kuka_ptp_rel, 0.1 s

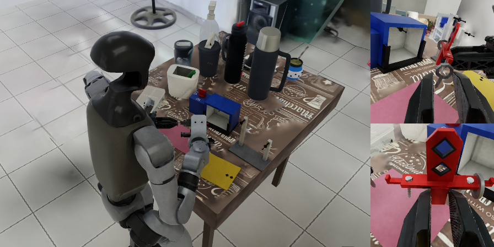R joints -6 -24 19 -36 16 38 23, 251 -1 83, 57 76 -31, 80 -60 -1, 14. L joints -29 66 -99 -22 -32 -56 41, 200 57 97, 81 -59 -1, -56 -77 30, 17. Camera -240 -574 864, 43 56 -71, 79 -61 0

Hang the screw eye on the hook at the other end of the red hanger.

R: GRIP(0.0)
L: PTP_REL {A1 0.01, A2 -0.34, A3 0.28, A4 -0.17, A5 0.06, A6 0.35, A7 0.51}
L: GRIP(12.8)
